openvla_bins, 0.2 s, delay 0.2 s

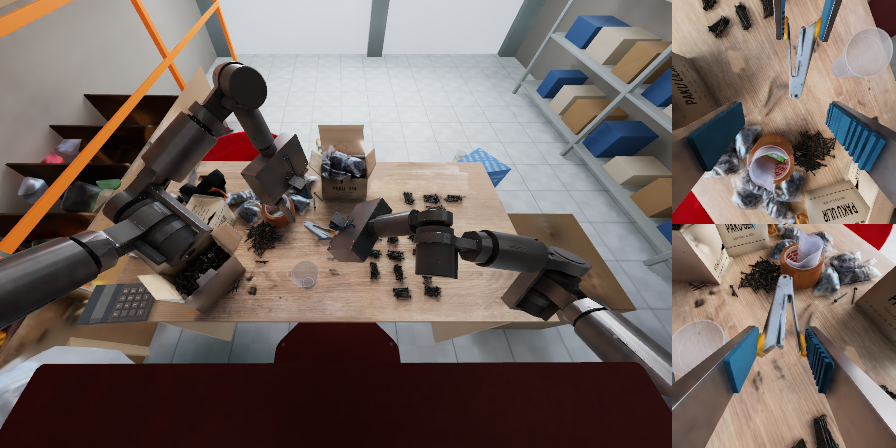R -18 28 600, -58 12 81, 50 -73 47, 41. L -97 -48 598, 26 62 74, -46 75 -47, 74. Base. Head 0 57. Camera 634, 0 -54 -84

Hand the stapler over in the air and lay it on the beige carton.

128 128 128 128 128 128 0 130 130 129 128 129 128 255 128 128 128 128 128
